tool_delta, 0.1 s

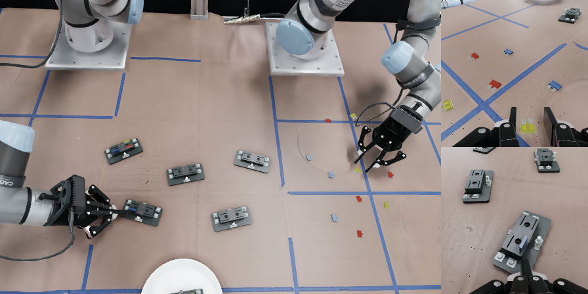R -205 778 251, 72 68 16, 22 0 -98, 0. L 444 767 400, -60 53 -59, -70 0 72, 32. Camera 798, 5 86 50, 100 -6 0

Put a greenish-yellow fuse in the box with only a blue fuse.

R500500500500500500501 L496498495503504497499
